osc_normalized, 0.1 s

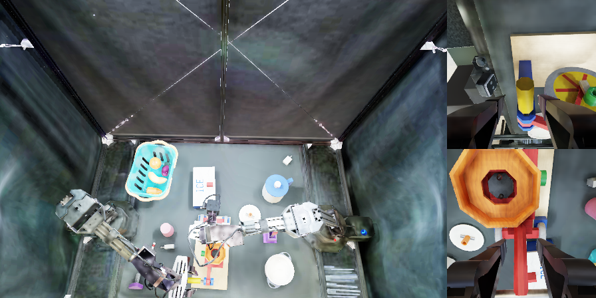R -61 33 187, 17 1 -99, 7 100 2, 35. L -226 91 140, -4 -40 -92, 100 -9 -1, 39. Camera -229 5 1247, 44 -1 -90, 2 -100 2

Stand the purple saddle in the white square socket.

[-0.004, 0.001, 0.012, 0.000, 0.000, 0.000, -0.17, -0.001, 0.002, 0.009, 0.000, 0.000, 0.000, -0.31]
